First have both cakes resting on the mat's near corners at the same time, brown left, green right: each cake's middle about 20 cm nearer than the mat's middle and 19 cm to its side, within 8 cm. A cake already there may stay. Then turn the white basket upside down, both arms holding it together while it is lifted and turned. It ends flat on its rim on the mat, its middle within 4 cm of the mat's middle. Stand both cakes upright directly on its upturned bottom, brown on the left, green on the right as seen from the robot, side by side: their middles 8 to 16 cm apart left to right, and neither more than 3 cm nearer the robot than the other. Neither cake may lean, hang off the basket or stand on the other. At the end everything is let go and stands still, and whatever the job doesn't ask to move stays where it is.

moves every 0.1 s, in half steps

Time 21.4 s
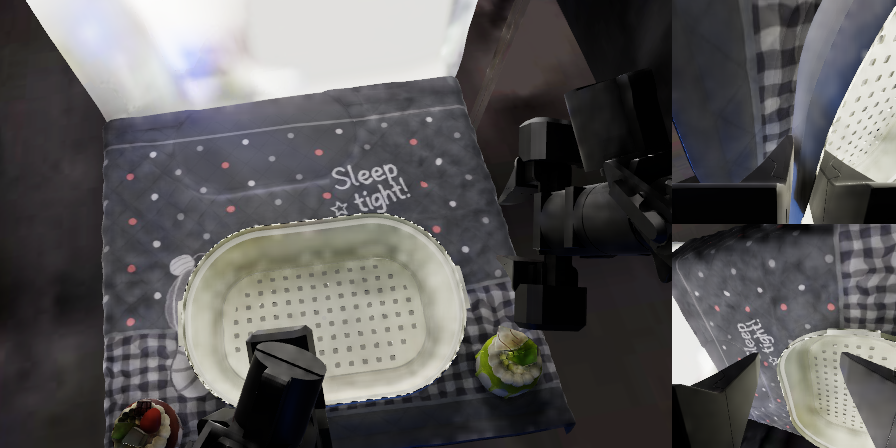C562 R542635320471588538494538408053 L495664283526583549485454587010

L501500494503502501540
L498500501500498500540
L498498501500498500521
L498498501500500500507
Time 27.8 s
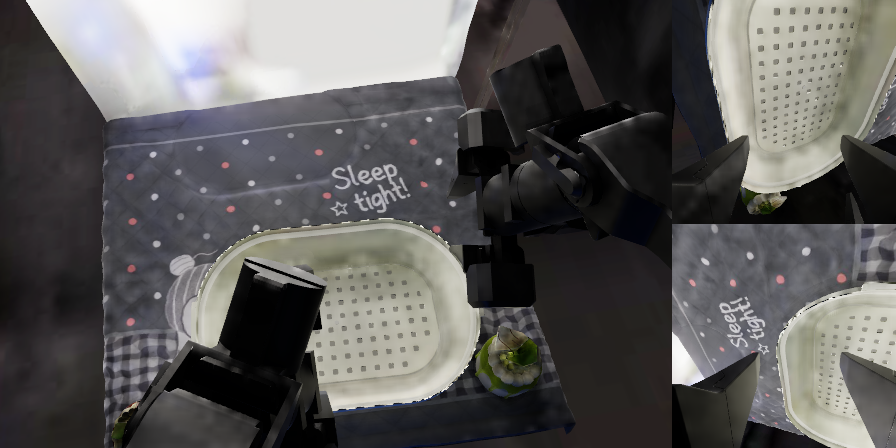C562 R529641325467591526502528404053 L494641290524588540486462591059

R435526525481488501500 L456498621473502499500
R442524522484490501500 L456516624473506496495
R449522518486492500500 L456518624476508492500
R457516515490494500500 L462524605480506492500
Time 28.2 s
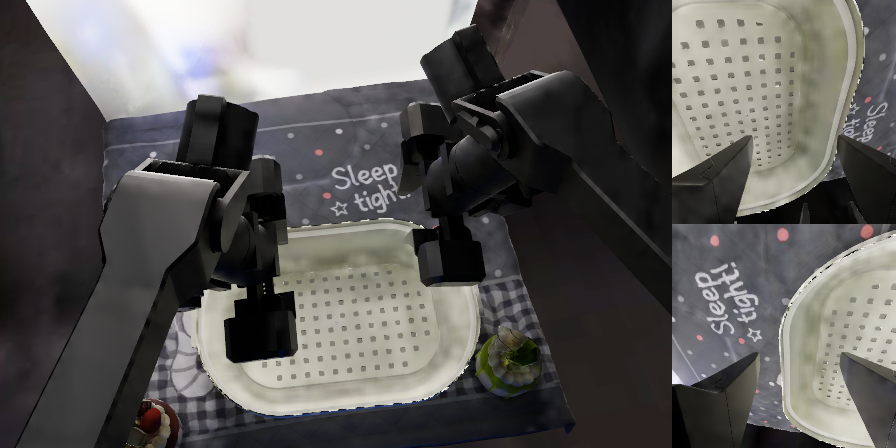C562 R518646329466593514509517402053 L485644315529593523488480597054

R466514514493496500500 L470526591486504493500
R475510510496496501500 L480520564492502496500
R483506507 L486514543
R492502503 L493504522
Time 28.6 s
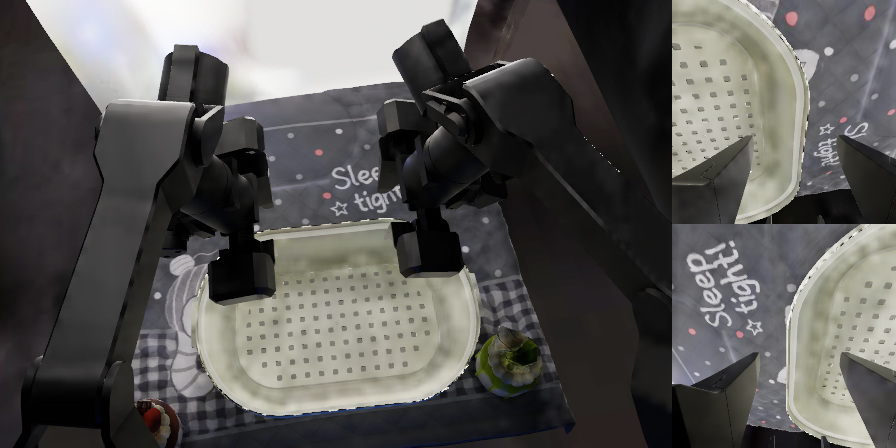C562 R513648331466593510511515402053 L481648326532593517489486598054

L499500506
hold
hold
hold
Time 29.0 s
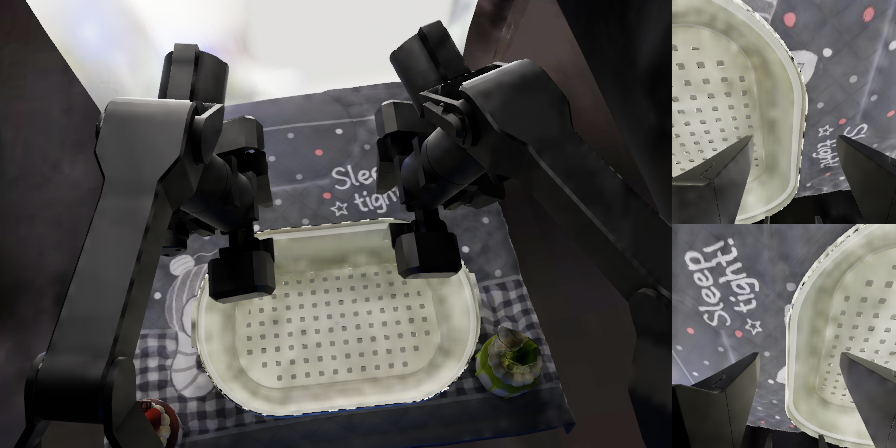C562 R513648331466593510511515402053 L481648326532593517489486598054

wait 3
R494518502 L504520507
R489540505 L510538510
R482564505503500501500 L516560513503500498500
R477580506504500502500 L520572515506500498500
